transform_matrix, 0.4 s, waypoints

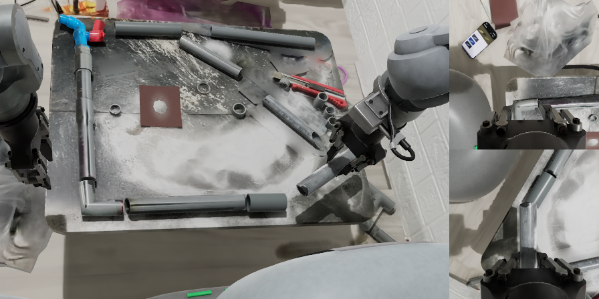R 365 -209 87, 1 0 -100, 85 53 0, 26. L 343 267 126, 0 -20 -98, 100 0 0, 44. Camera -6 209 841, 46 -25 -85, -12 -97 22
right matrix: -0.525 0.851 0.005 0.365 0.851 0.525 -0.003 -0.209 -0.005 0.003 -1.000 0.087; gripper: 0.026
left matrix: 0.003 1.000 -0.004 0.343 0.980 -0.004 -0.201 0.267 -0.201 -0.004 -0.980 0.126; gripper: 0.044

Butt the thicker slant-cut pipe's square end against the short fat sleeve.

right matrix: -0.107 0.994 0.004 0.337 0.994 0.107 0.004 -0.218 0.003 0.004 -1.000 0.085; gripper: 0.015
left matrix: 0.003 1.000 -0.005 0.343 0.979 -0.004 -0.202 0.267 -0.202 -0.005 -0.979 0.126; gripper: 0.045
